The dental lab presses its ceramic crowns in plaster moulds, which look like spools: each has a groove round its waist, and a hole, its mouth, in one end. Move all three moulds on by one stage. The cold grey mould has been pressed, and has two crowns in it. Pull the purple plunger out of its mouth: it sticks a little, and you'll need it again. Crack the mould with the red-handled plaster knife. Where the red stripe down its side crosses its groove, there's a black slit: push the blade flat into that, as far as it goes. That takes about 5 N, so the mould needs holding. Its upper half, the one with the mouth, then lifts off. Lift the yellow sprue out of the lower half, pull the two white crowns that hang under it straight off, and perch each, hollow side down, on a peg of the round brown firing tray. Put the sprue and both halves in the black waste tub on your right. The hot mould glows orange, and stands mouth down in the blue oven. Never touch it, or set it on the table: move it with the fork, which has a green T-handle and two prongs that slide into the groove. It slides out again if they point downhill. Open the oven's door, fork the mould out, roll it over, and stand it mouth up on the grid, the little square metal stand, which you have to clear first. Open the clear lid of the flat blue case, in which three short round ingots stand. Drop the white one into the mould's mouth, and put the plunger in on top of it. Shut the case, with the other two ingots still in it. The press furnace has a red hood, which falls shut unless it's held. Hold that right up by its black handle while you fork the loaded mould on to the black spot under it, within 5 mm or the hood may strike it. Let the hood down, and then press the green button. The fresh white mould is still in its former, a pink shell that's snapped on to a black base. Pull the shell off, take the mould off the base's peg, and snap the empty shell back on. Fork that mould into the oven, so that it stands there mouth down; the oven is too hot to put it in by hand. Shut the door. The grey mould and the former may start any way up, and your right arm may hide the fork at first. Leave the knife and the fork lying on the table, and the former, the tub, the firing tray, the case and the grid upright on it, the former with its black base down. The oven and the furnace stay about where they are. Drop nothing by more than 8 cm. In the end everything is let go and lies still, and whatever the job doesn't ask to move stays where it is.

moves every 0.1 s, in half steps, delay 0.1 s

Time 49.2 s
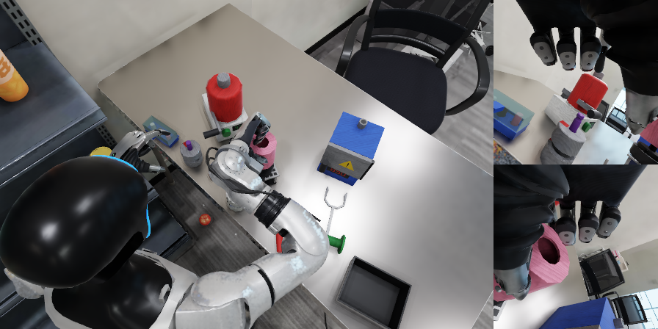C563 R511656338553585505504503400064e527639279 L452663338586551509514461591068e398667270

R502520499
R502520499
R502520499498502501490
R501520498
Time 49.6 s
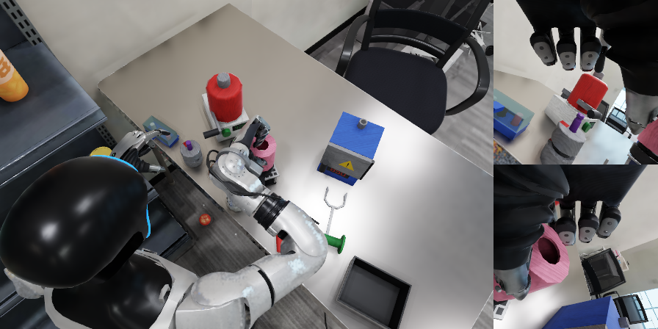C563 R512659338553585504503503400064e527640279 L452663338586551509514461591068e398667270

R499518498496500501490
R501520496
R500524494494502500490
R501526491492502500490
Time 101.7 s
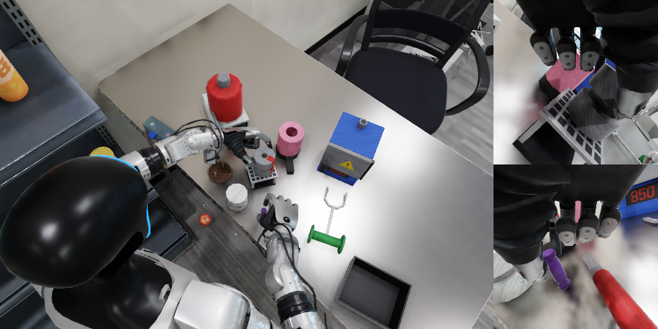C563 R511689311436571529458499409025e527649235 L510674340561546435573500569048e435648312

hold
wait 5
R500482500
R500466500
R503454495502514499500
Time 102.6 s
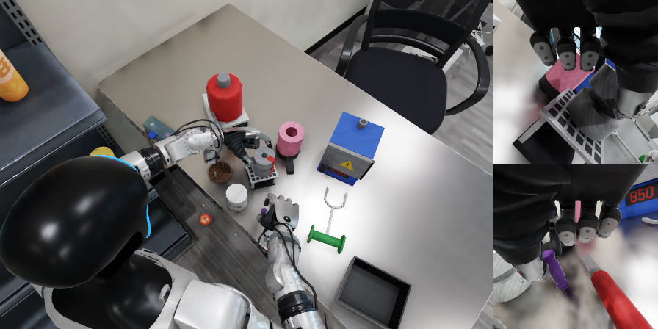C563 R512687311437572528458499409026e527649235 L510674340561546435573500569048e435648312

R507454488504526499500
R512466484504540499505
R516474483505544496505
R519486481505546496500
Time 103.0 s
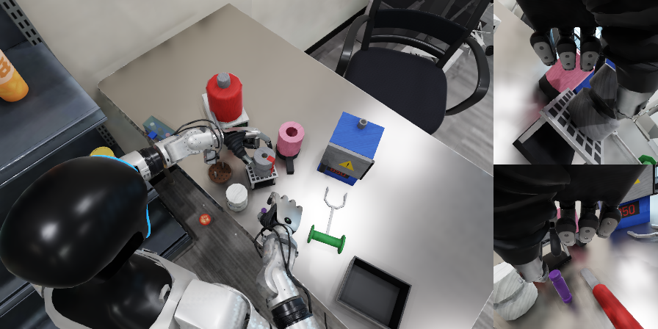C563 R513680309443572541441500419028e526650233 L510674340561546435573500569048e435648312

R518492478503546495500
R518498478503548495500
R518502476503548495500
R518512476503548495500
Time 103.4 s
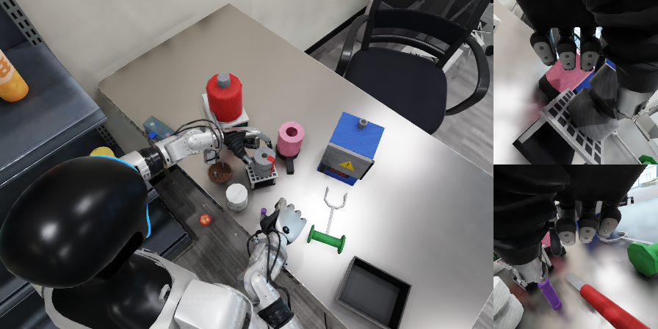C563 R516680306458572556421502438028e521656234 L510674340561546435573500569048e435648312

R518518476503548495500
R516524476502546493500e432546502
R518530476502544493500e425542496
R514520483501530491500
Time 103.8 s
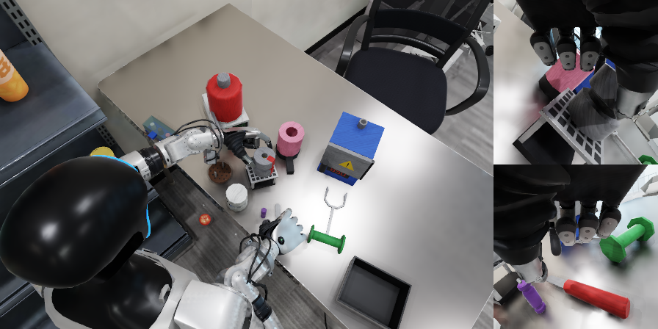C563 R519684302477571567407504463028e513662236 L510674340561546435573500569048e435648312

R510518486500522494500
R507516489500518494500
R503518491501518498500
R504514493501516496500e445512492
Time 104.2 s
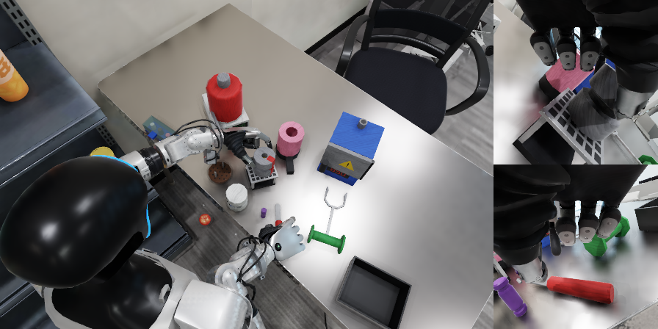C563 R521687300487571569403506475028e504666235 L510674340561546435573500569048e435648312

R502512493501512498500e446510489
R501510496501506496500
R500510500
R494510502
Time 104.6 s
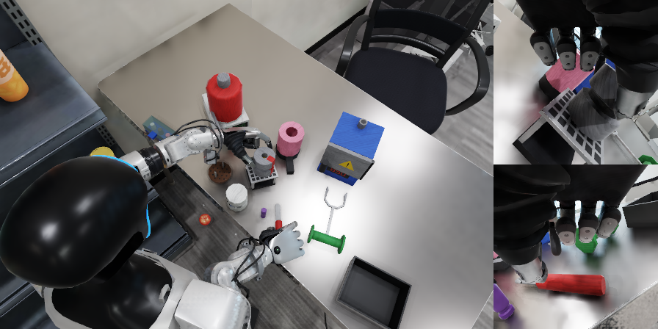C563 R522689299492571570402508482029e498667234 L510674340561546435573500569048e435648312

R492508500
R489506499
R489504499
R490504501
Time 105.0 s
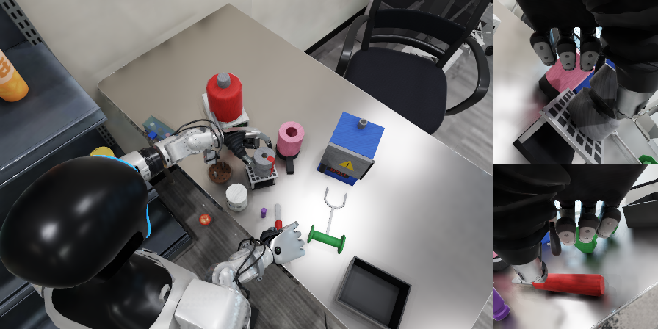C563 R522689299493571570402508482029e498667234 L510674340561546435573500569048e435648312

R490504501
R490502501
R492502500
R496500499
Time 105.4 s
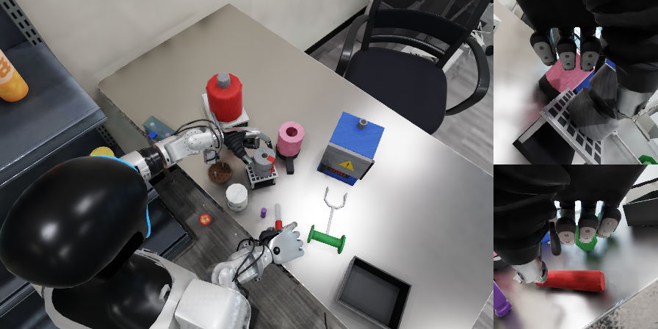C563 R521690300491571570402507481029e497667234 L510674340561546435573500569048e435648312

hold
hold
hold
hold
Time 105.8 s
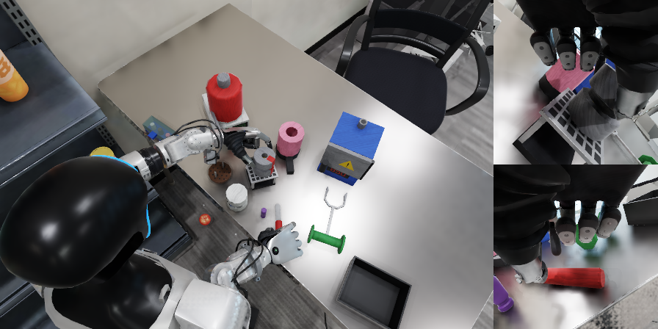C563 R521690299492571570402507481029e497667233 L510674340561546435573500569048e435648312

hold
R502508499
R502514499
R502520499
R500516500
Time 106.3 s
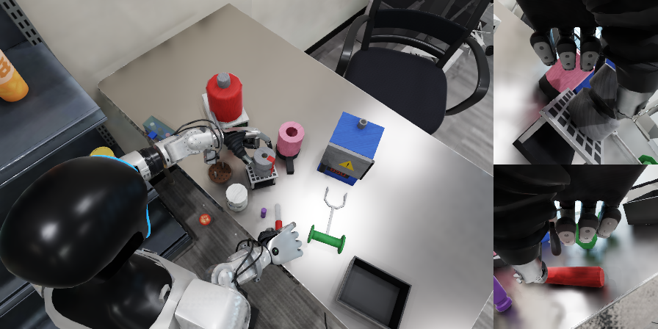C563 R521691299492571570402508481029e496667233 L510674340561546435573500569047e435648312

R500516500
R501518498498498501500
R501520498
R501518498
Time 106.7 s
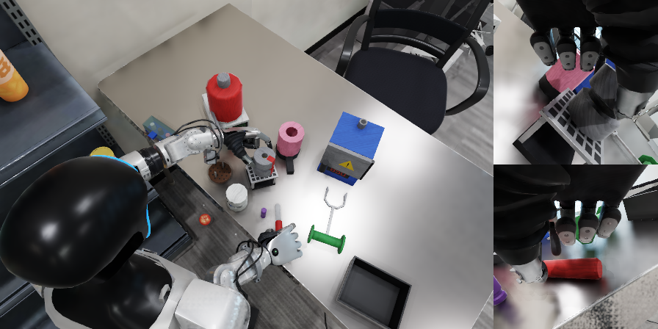C563 R521694299492571570402509480029e495666232 L510674340561546435573500569047e435648312

R502512499
R500508500
R499506498
hold
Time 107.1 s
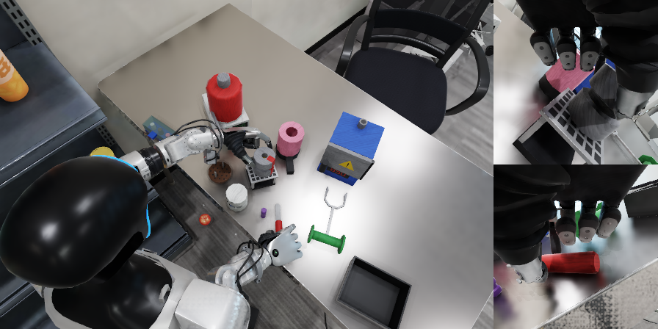C563 R522695299492571570403509479029e495666232 L510674340561546435573500569047e435648312

hold
hold
R500502500501500502470
R500502500501500502470
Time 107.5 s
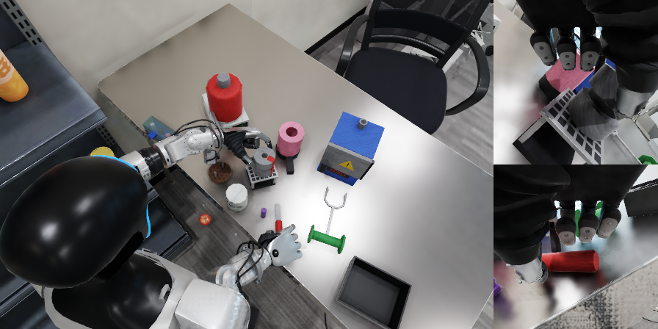C563 R521695299491571570402508479017e495666232 L510674340561546435573500569047e435648312

R500500500500500500486
R500500500500500500486
R500500500500500500486
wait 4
R504476501 L499502498506500498490
R511450501 L499502496510500497490
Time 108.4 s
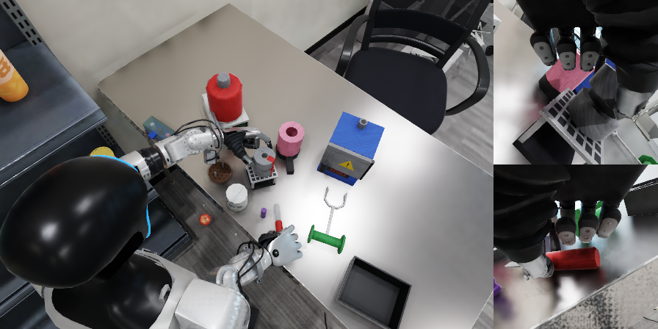C563 R522695299491572569402507479017e497666232 L510674341561546436572500569047e435649312

R518432511501490498490 L498502494513500496490
R523428520501480498490 L500502494513500496490
R525450528502468499490 L501502496510500497490
R525464532502460499490e548476487 L501502496
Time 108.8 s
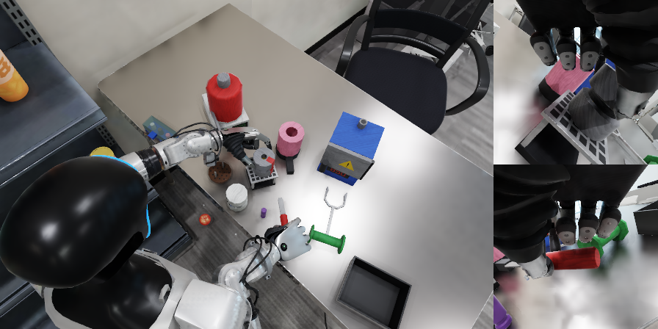C563 R525685302485572567405509469017e506664233 L510674340562550440572494569047e434649312

R522478537502456501490e538474482
R525474540504454499490
R529478539502454499490
R528478537502454499490
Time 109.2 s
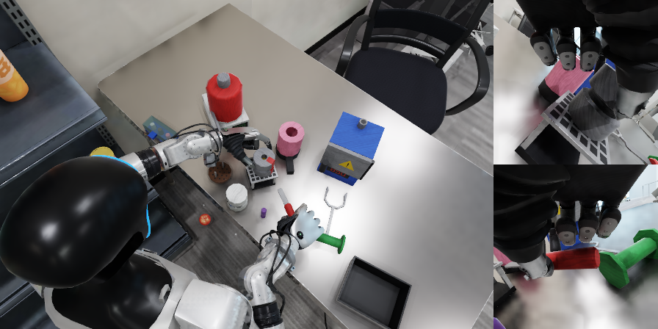C563 R529682308467572561417508445017e514659232 L510674340563550440572493569047e433649312

R531478539504454499490
R531474541504454499490
R531472541504454499490
R530470537504458499490
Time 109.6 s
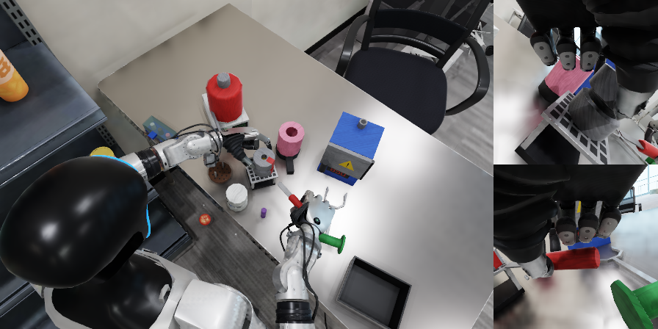C563 R533680314451573548436508424017e522654234 L510674340563550440572492569047e433649312

R523476526504472501490
R518478524504478501490
R514478525506480500490
R515474527506480498490
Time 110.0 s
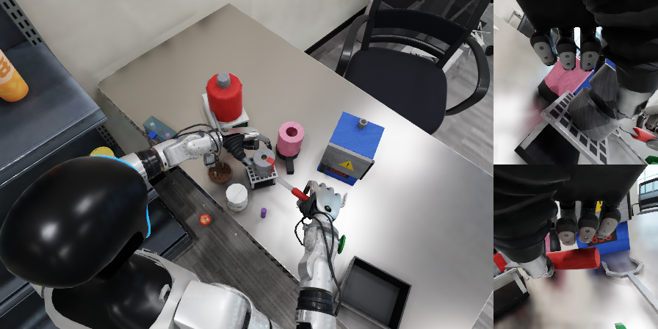C563 R535679318444572540450508414017e527651238 L510674340563550440572492569047e433650312

R511480522504484499490
R503482518504492499490
R498482515
R495482516
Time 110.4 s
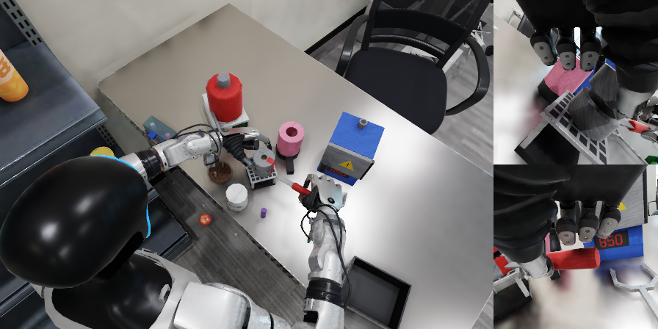C563 R535679320441573535456507411017e529650241 L510674340563550440572492569047e433650312

R495480516
R500480515
R505480511
R507480508
